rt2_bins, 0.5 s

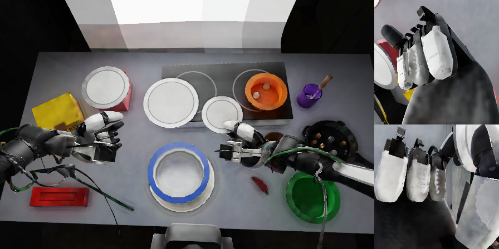R 442 -94 74, 93 33 -16, 15 6 99, 18, tips 44 94 65, 46 49 71, 26 75 5, 39 74 -10, 51 73 -28. L 440 212 144, 81 -56 -16, -13 9 -99, 22, tips 19 -96 76, 19 -47 77, 18 -73 13, 35 -73 3, 51 -72 -7. Camera 150 -8 870, 36 4 -93, 2 -100 -4

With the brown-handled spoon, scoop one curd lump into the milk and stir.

0 128 128 128 128 127 129 181 128 130 128 128 126 129 128 128 128 128 128 128 128 128 128 128 128 128 128 128 128 179 128 128 128 128 128 128 128 128 128 128 128 128 128 128 128
